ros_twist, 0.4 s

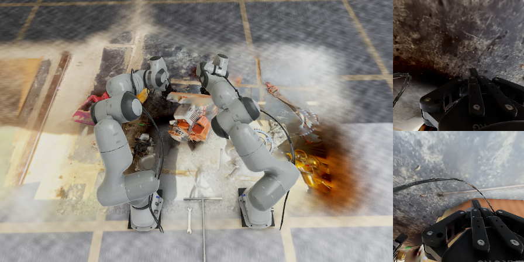R 651 -50 49, -25 28 -93, -55 -83 -10, 0. L 636 182 56, -21 -16 -96, 59 -81 1, 0. Camera -193 16 1232, 46 0 -89, -2 -100 -1

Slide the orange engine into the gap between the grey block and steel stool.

right_twist: {linear: {x: -0.010, y: -0.071, z: -0.016}, angular: {x: -0.08, y: -0.03, z: -0.15}}
right_gripper: {position: 0.000}
left_twist: {linear: {x: 0.047, y: -0.069, z: -0.032}, angular: {x: 0.20, y: 0.05, z: -0.54}}
left_gripper: {position: 0.000}
